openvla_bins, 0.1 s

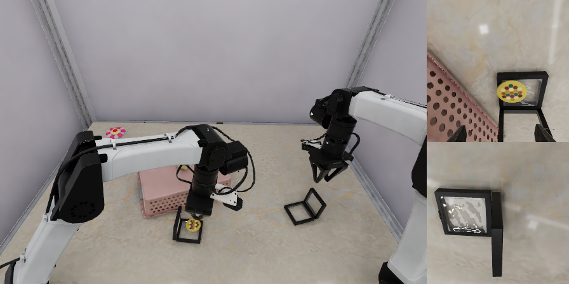R 319 107 690, -6 86 51, 96 -9 27, 34. L -39 183 659, -14 71 69, -15 67 -73, 62. Camera 650, 2 -77 -64

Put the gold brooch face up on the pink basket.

128 128 128 128 128 128 91 128 128 128 128 128 128 164
